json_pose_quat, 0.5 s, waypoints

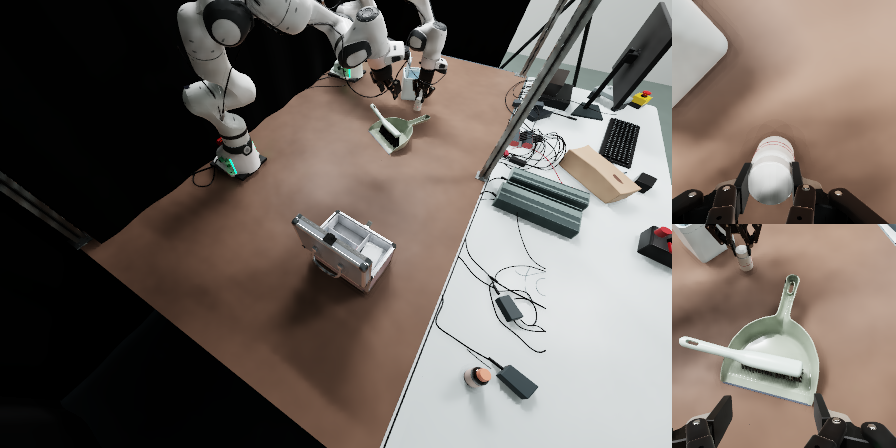R 486 -73 288, 17 47 -87, 94 -33 0, 72. L 519 361 71, 0 0 -100, 95 -32 -1, 37. Camera 860 -1142 870, -30 51 -81, 86 51 1
{"right": {"position": [0.486, -0.073, 0.288], "rotation": [0.151, -0.789, -0.557, -0.211], "gripper": 0.072}, "left": {"position": [0.519, 0.361, 0.071], "rotation": [0.003, -0.813, -0.582, 0.001], "gripper": 0.037}}

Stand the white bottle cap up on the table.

{"left": {"position": [0.519, 0.366, 0.057], "rotation": [0.001, -0.814, -0.581, 0.000], "gripper": 0.000}}
